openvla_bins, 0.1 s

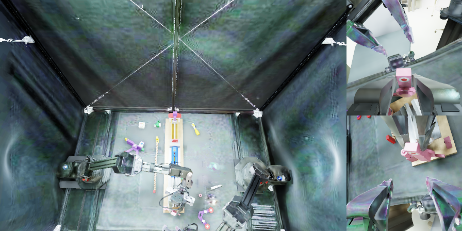R -7 549 936, -33 -35 88, 83 34 45, 48. L 4 493 990, -34 94 9, -91 -35 22, 24. Camera 1216, 2 -45 -89

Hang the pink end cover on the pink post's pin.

128 128 128 128 128 128 204 128 127 129 128 124 119 0
